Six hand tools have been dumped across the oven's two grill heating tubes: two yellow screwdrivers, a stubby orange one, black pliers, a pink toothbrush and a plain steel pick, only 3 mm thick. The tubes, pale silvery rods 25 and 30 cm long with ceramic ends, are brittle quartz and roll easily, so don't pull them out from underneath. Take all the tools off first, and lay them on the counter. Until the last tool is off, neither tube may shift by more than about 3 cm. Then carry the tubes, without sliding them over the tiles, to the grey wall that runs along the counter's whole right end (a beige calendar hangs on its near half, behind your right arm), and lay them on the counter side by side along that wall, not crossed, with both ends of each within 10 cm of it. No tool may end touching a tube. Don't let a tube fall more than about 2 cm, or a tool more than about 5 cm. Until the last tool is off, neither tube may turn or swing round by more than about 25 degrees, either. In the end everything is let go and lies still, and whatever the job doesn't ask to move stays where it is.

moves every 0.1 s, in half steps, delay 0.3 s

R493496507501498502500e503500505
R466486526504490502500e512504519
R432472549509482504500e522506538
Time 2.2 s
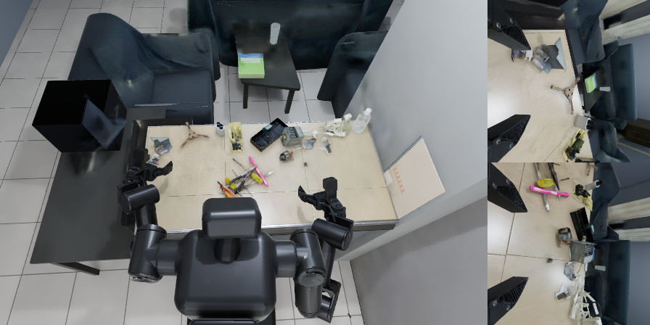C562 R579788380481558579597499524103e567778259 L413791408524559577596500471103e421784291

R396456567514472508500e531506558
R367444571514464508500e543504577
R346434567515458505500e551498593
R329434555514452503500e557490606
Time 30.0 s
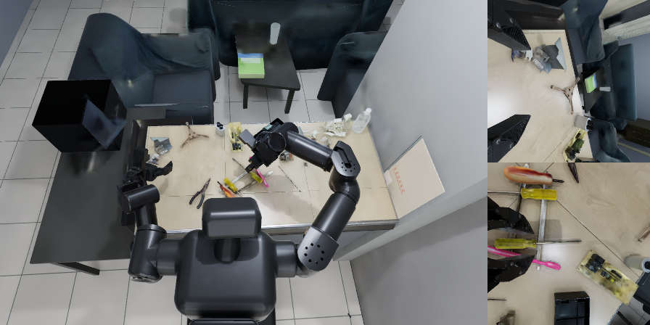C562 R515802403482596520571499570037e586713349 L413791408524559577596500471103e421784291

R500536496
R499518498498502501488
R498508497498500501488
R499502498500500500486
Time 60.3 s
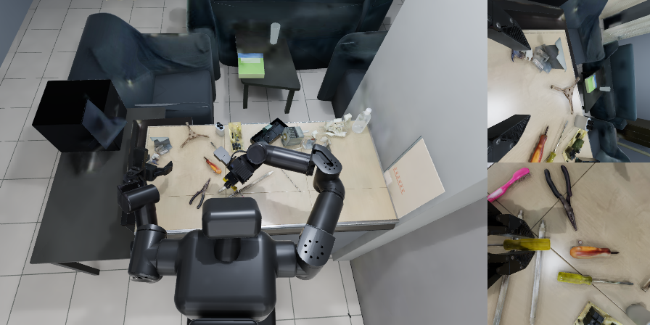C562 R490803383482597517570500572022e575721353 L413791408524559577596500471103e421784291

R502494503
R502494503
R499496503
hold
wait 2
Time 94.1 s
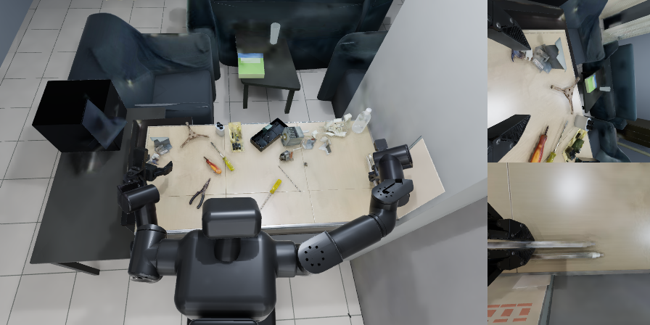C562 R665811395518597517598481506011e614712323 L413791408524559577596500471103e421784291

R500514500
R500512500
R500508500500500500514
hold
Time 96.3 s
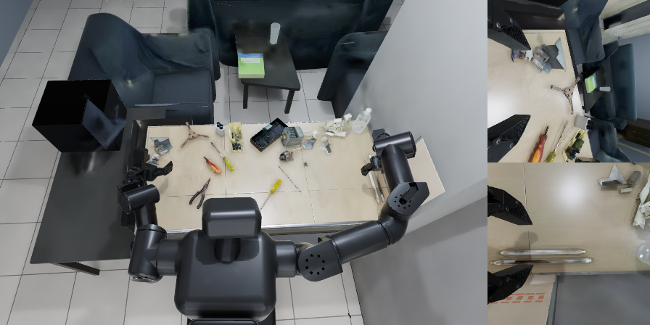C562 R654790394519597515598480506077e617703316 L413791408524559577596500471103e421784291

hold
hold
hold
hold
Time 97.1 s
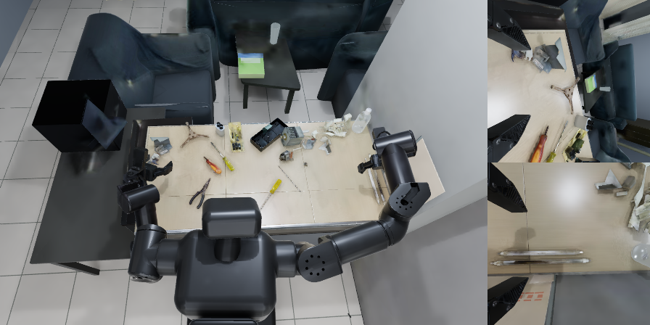C562 R654788394518597516598480506103e618702315 L413791408524559577596500471103e421784291

hold
hold
hold
hold
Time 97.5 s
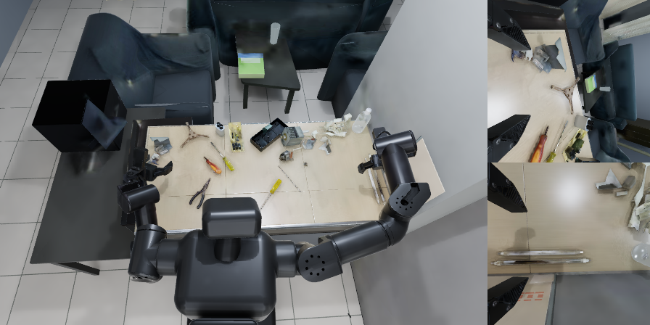C562 R654788394518597516598480506103e618702315 L413791408524559577596500471103e421784291

hold
hold
hold
hold
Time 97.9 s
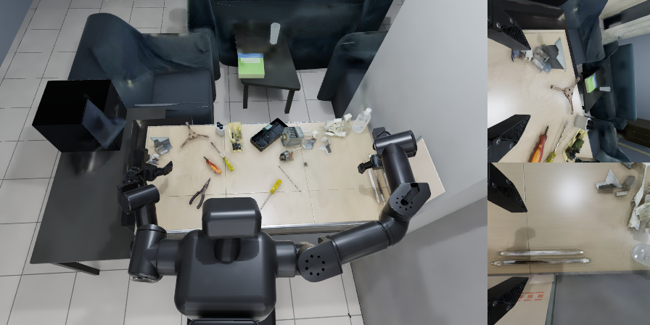C562 R654788394518597516598480506103e618702315 L413791408524559577596500471103e421784291

done
